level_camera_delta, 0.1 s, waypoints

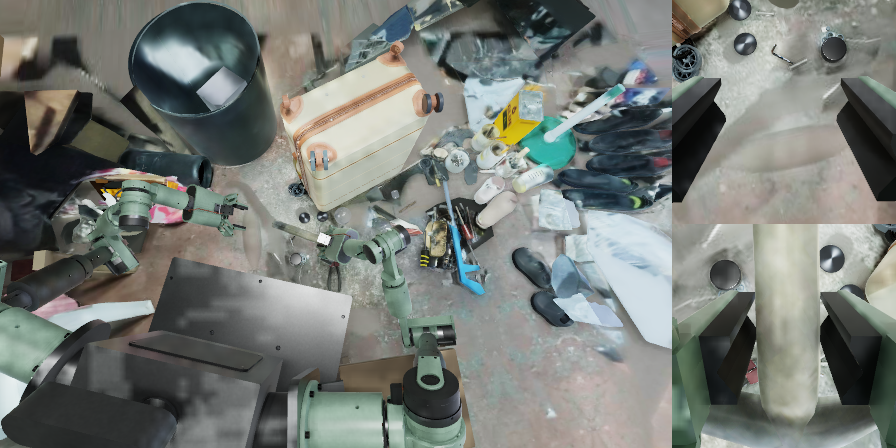R -32 1054 187, -37 90 24, 37 -9 93, 29. L -280 989 247, 48 88 1, -7 5 -100, 53. Camera 1311, 1 97 23, 100 -1 0

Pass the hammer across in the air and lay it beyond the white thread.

R444495506501499500471 L540501484504518495503
